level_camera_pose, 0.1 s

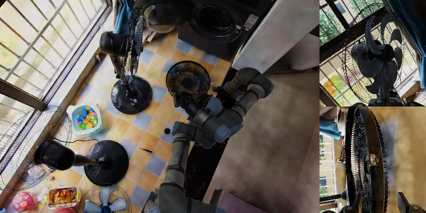R 511 1861 672, -87 34 35, 32 94 -12, 52. L 66 953 339, -67 16 72, 68 51 52, 0. Camera 1929, 0 97 26, 100 0 0
R628965418413534535532594488052 L517738335433516572568551552000

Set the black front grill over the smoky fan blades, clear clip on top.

R624966419413534535532594488053
